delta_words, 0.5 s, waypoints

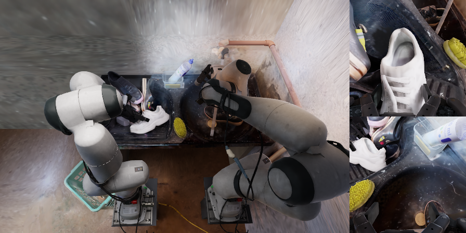R 136 829 627, -34 89 29, 56 -6 82, 89. L -187 1021 595, 77 64 -4, 46 -60 -66, 74. Camera 1000, -1 86 51, 100 1 0

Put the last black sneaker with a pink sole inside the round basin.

R left 159 up 39 away 9 tipnear 5 cw 2 tipleft 2 L left 49 up 121 near 37 tipnear 3 ccw 3 tipleft 2 close 40
